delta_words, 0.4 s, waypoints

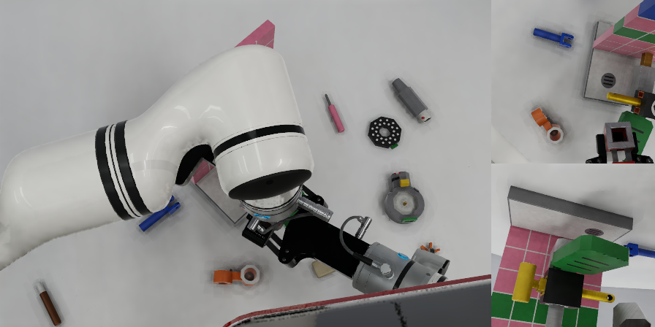R 24 686 200, -79 29 54, -51 17 -84, 24. L 34 647 186, 9 99 13, 52 -16 84, 19. Camera 831, 0 93 36, 100 0 0

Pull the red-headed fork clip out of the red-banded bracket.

R right 0 close 24 L right 5 up 4 near 4 tipaway 0 close 19
